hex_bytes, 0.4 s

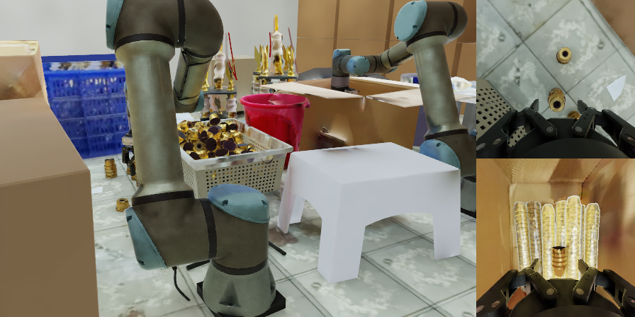R 443 412 1689, 1 100 0, -85 0 -53, 87. L -313 476 1213, 0 100 0, -97 0 26, 88. Camera 541, 0 32 95, 100 0 0

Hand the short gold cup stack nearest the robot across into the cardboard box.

8007FD39B8008008000027FE7FC90B800800800000
